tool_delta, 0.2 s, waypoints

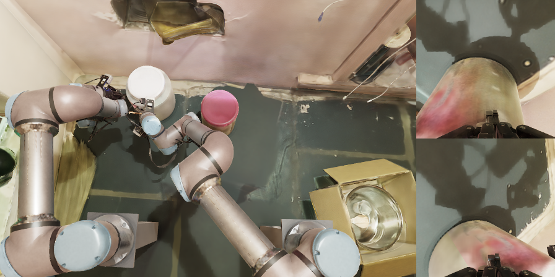R -331 1434 517, -30 82 49, -71 -53 46, 1. L -438 1430 608, 48 83 29, -61 8 79, 1. Camera 1629, 0 97 26, 100 0 0

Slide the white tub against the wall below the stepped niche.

R490504498500499501501 L490501503501499501501
